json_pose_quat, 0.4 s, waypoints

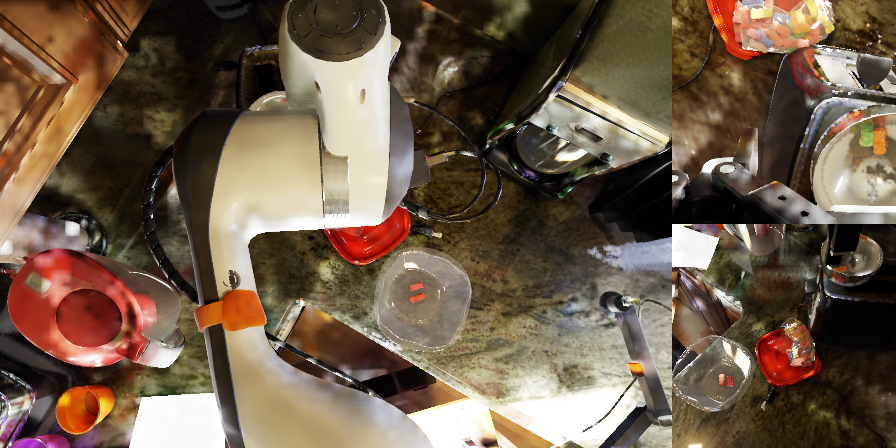R 571 -103 325, 0 1 -100, -2 100 1, 89. Camera 384 -60 996, 13 -4 -99, -25 -97 0
{"arm": {"position": [0.571, -0.103, 0.325], "rotation": [0.000, -0.010, 1.000, 0.005], "gripper": 0.089}}

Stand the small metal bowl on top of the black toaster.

{"done": true}
